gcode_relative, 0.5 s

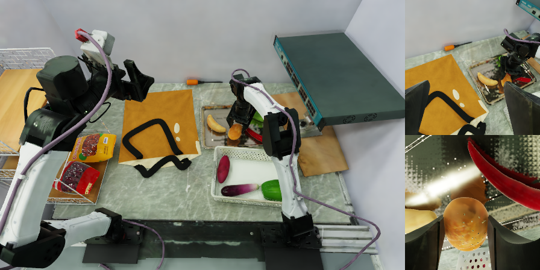R 443 -149 38, 11 -4 -99, -44 -90 -1, 46. L 311 171 465, 90 -41 -13, -40 -91 12, 88. Camera -150 -24 888, 55 3 -84, 2 -100 -2

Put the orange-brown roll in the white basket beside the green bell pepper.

T1 G91 G1 X6.6 Y1.8 Z8.5 A0.5 B-1.4 C-0.4 S34.0
